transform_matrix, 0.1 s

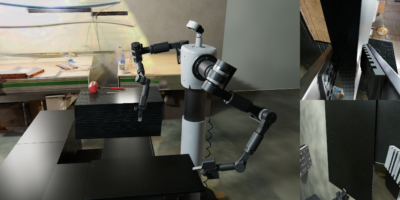R 415 81 278, 26 64 -72, -2 -74 -67, 79. L 80 364 13, 89 -33 -30, 32 -1 95, 22. Camera 534 1775 1031, -10 -93 -34, -99 11 0
right matrix: 0.965 -0.024 0.262 0.415 -0.193 -0.742 0.642 0.081 0.179 -0.670 -0.721 0.278; gripper: 0.079
left matrix: 0.317 0.316 0.894 0.080 0.943 -0.010 -0.331 0.364 -0.095 0.949 -0.302 0.013; gripper: 0.022

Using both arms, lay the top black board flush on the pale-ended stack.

right gripper: 0.080
left matrix: 0.323 0.303 0.897 0.095 0.941 -0.003 -0.338 0.364 -0.099 0.953 -0.286 0.026; gripper: 0.000
